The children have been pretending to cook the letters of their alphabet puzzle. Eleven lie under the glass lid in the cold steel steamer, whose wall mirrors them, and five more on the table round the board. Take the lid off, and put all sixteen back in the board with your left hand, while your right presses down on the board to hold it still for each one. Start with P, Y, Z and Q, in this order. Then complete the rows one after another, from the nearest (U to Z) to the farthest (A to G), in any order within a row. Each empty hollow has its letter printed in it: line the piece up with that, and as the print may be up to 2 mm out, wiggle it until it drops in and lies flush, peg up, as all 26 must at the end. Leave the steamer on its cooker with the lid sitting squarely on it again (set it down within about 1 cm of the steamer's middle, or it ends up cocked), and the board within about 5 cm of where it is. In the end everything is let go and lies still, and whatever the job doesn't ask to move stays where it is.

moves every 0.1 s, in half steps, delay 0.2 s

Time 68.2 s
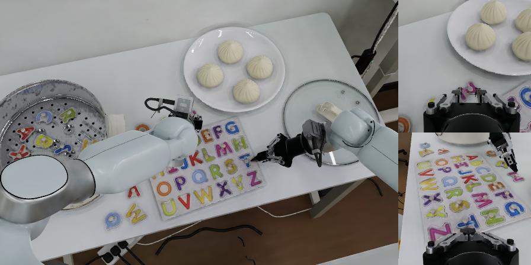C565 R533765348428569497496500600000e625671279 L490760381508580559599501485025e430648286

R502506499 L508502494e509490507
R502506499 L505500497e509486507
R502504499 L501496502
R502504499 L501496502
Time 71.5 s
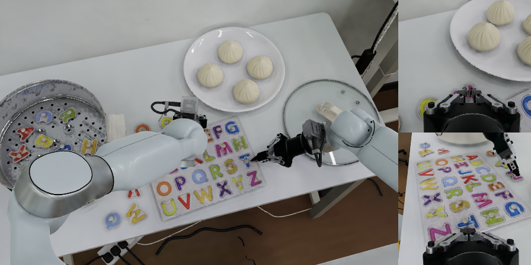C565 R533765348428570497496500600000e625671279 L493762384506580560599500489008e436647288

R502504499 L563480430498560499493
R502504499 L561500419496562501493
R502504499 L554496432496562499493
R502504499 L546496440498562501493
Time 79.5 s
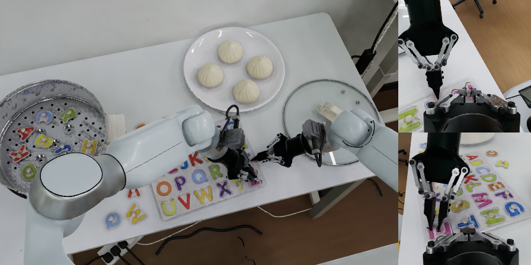C565 R533765348428570497496500600000e625671279 L535763333555583486486493401008e442653288

R502504499 L504500501
R502504499 L501500502
R502504499 L501500504
R502504499 L501500502502500499493
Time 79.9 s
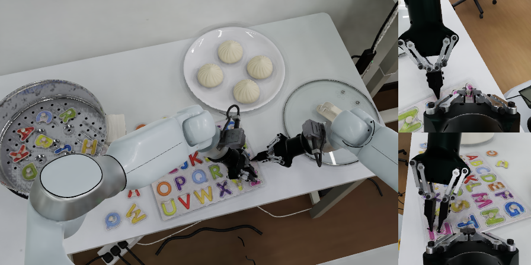C565 R533765348428570497496500600000e625671279 L536763333555583486486493401008e442654288

R502504499 L502500499
R502504499 L501500498503498497493e495488503
R502504499 L498500501502500494493e497486503
R502504499 L496502501504502495493
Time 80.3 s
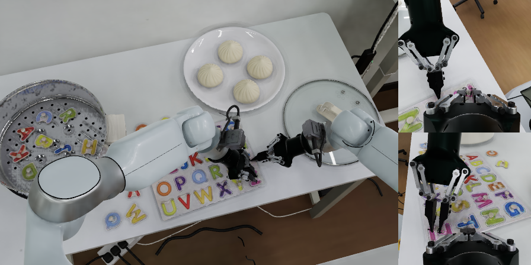C565 R533765348428570497496500600000e625671279 L536763334556582488487494401008e441655287

R502504499 L498502499505500497493
R502504499
R502504499
R502504499
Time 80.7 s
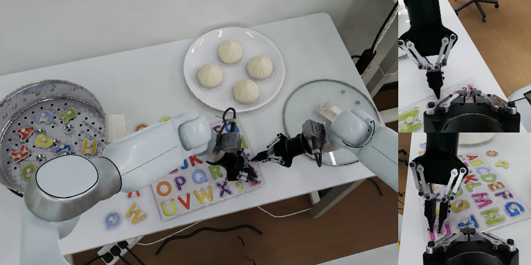C565 R533765348428570497496500600000e625671279 L536764334558581490486497401008e440653288

R502504499
R502504499
R502504499
R502504499
R502504499
R502504499
R502504499
R502504499
R502504499
R502504499
R502504499 L500500500498500499518
R502504499 L500500500498500499518
R502504499 L501500502501500498515
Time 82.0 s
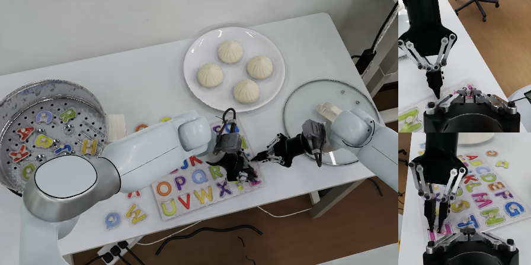C565 R533765348428570497496500600000e625671279 L536764333558581490486497401009e440653287

R502504499 L504496501
R502504499 L504498501
R502504499
R502504499
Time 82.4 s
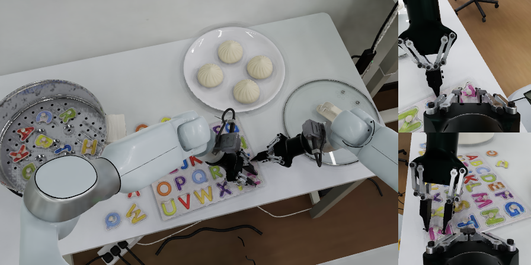C565 R533765348428570497496500600000e625671279 L536764333558581490486497401025e439653287

R502504499 L500484500
R502504499 L500470500
R502504499 L474450497501494502500
R502504499 L449438490502488507500
R502504499 L409458475502484509500e410428480
R502504499 L392478462501482511500e405432468
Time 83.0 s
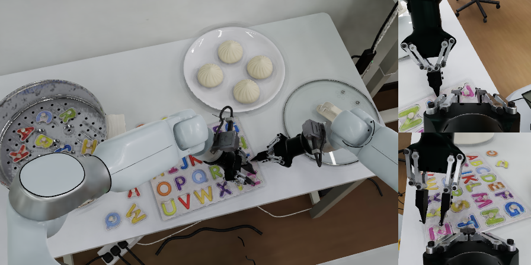C565 R533765348428570497496500600000e625671279 L532758333557582492490497401025e433649286

R502504499 L370500454500476516500
R502504499 L376496454500474515500
R502504499 L380496453500472516500
R502504499 L380496455498470516500e431444448
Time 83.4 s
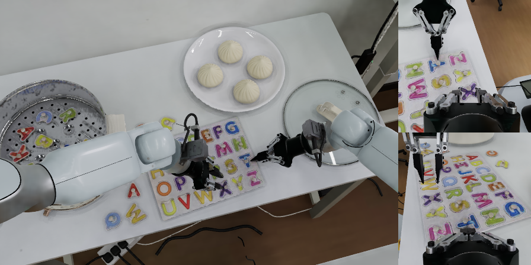C565 R533765348428570497496500600000e625671279 L509755327550587502507498400025e414637279

R502504499 L382494455498470516500e441442451
R502504499 L372496459497470520500
R502504499 L375496457495470517500
R502504499 L377496458496470515500
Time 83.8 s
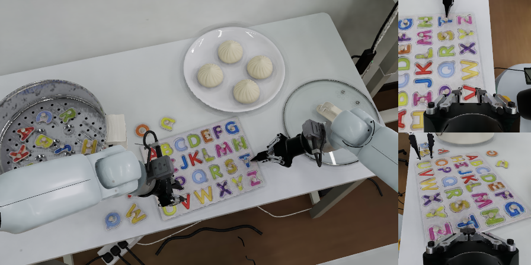C565 R533765348428570497496500600000e625671279 L487755320540591510527499404025e401629270

R502504499 L374496459494472515500e463452446
R502504499 L376496460494472513500e471446453
R502504499 L376496468496476514500
R502504499 L378498462495480511500
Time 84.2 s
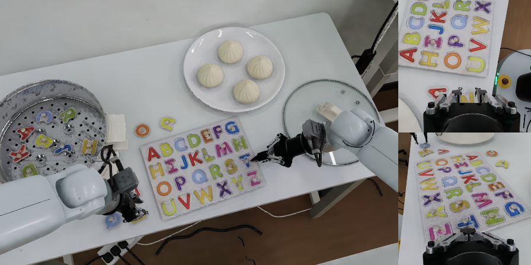C565 R533765348428570497496500600000e625671279 L458755310524596513549499413025e390622256

R502504499 L414512474496488507500
R502504499 L444528485497492503500e502488501
R502504499 L475530493e513492522
R502504499 L484522498
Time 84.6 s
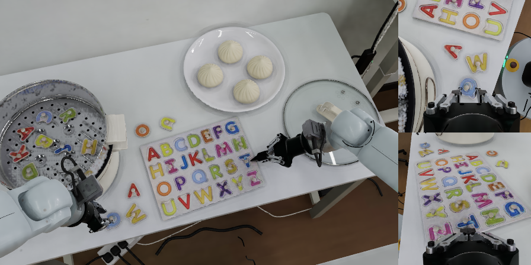C565 R533765348428570497496500600000e625671279 L438756305517598513559501419025e385617247

R502504499 L496508505
R502504499 L499504502
R502504499
R502504499
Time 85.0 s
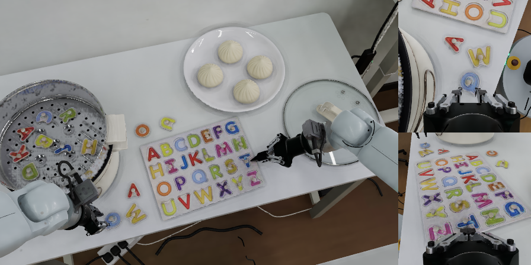C565 R533765348428570497496500600000e625671279 L435760304516598512560500420025e387616250

R502504499
R502504499
R502504499
R502504499
R502504499
R502504499
R502504499
R502504499
R502504499
R502504499 L506504502
R502504499 L509506505
R502504499 L512510508
R502504499 L514512510e519498530
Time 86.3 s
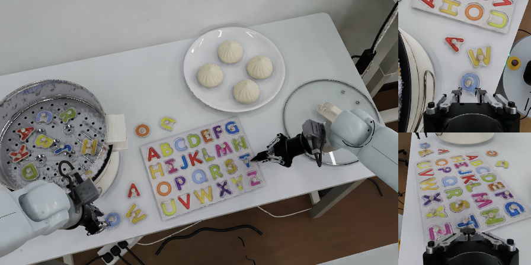C565 R533765348428570497496500600000e625671279 L436761304516598512560500420025e387617251

R502504499 L512514508e520496532
R502504499 L504514507
R502504499 L498512508
R502504499 L499512502
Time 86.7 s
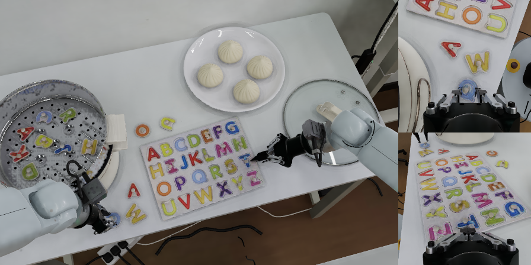C565 R533765348428570497496500600000e625671279 L439763305517598512560500420025e390617255

R502504499 L499508504
R502504499 L498504506e511494513
R502504499 L499502504502500501475e509492513
R502504499 L495498503501500502475
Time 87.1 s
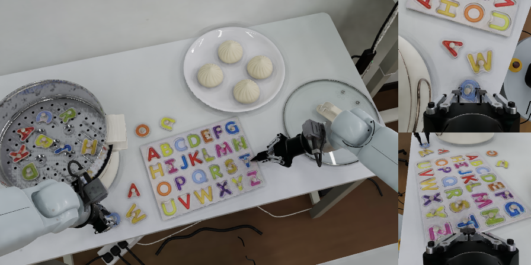C565 R533765348428570497496500600000e625671279 L439765306517598512560500420025e391618257

R502504499 L497498503499500502485
R502504499 L499496504500500500493
R502504499 L499496504500500500493
R502504499 L498498501502500501493
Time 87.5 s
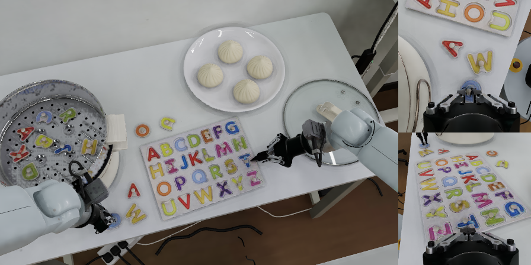C565 R533765348428570497496500600000e625671279 L439766306516598512560500420008e392618259

R502504499 L500484500
R502504499 L500470500
R502504499 L521448514500480500493
R502504499 L542436522499462502493
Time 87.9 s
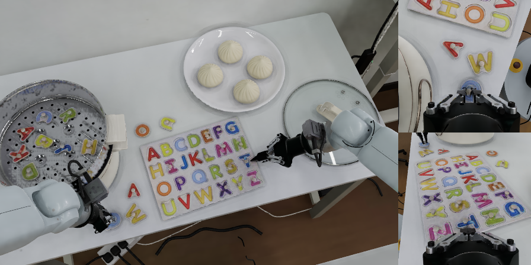C565 R533765348428570497496500600000e625671279 L439764306516598513560501420008e392616258

R502504499 L575454535502452501493e523492529
R502504499 L590482541504446501493e544512560
R502504499 L591500537501444504493
R502504499 L587504532499442502493
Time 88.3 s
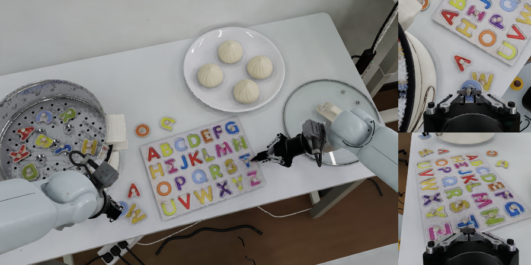C565 R533765348428570497496500600000e625671279 L448755312509598517582502443008e394614260

R502504499 L584502535500440500493
R502504499 L579502536499440502493e564540563
R502504499 L581502539499440502493e570546561
R502504499 L579502538499440502493
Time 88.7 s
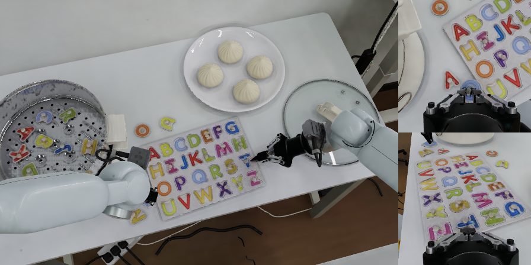C565 R533765348428570497496500600000e625671279 L464754319499598519599504484008e404622272

R502504499 L581504539498440501493
R502504499 L584504542498440501493
R502504499 L591504548499440502493e581598530
R502504499 L594506549498440501493e589608522
